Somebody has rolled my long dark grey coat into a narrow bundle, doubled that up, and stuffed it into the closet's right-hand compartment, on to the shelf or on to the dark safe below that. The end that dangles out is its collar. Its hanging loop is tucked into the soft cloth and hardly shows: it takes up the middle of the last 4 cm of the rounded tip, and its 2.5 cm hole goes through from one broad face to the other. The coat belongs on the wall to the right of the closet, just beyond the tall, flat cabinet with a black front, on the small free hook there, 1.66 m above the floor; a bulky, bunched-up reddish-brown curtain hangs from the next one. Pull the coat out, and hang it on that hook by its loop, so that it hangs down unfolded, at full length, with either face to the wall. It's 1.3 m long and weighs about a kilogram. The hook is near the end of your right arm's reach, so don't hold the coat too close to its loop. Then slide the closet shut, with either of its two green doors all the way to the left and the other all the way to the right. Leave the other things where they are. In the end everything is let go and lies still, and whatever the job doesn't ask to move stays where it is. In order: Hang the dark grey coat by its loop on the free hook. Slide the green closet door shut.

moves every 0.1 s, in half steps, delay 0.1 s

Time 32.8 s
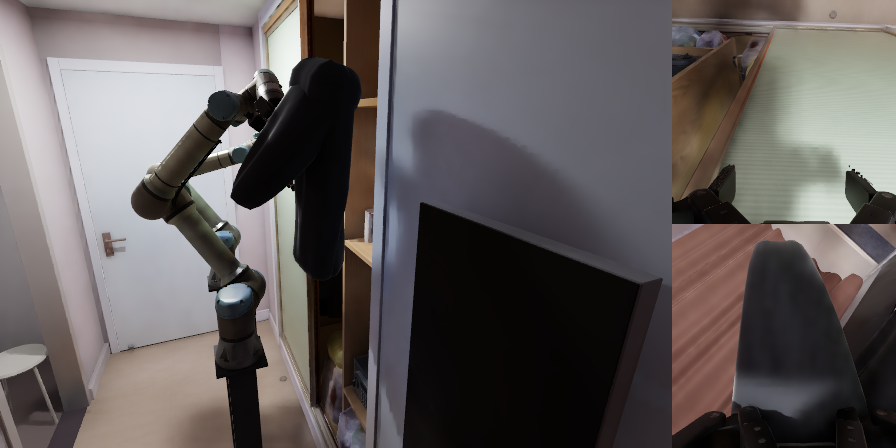C517 R469510471528546416560559553048 L446589687543589516463501593087

R504494469495502502490
R504494469495500502490
R504496469495500502490
R507496468492502503490
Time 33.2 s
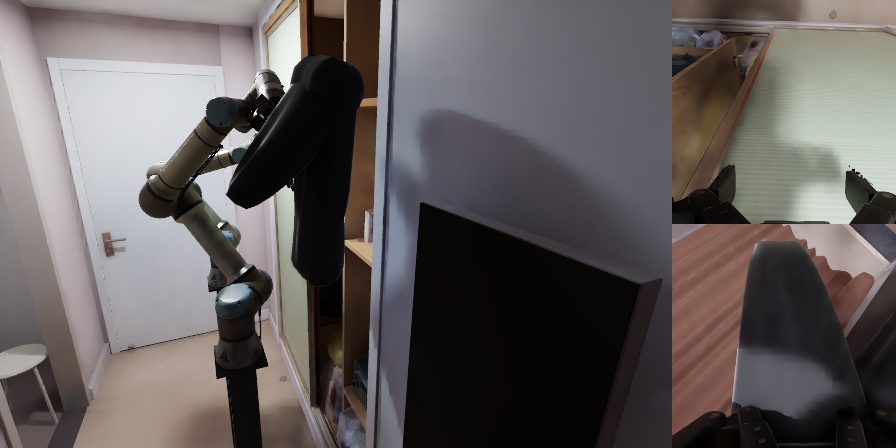C517 R469509465527544414559562551048 L446589687543589516463501593087

R509496469493504501490
R509496469493502501490
R509498469493502501490
R507496468493502501490
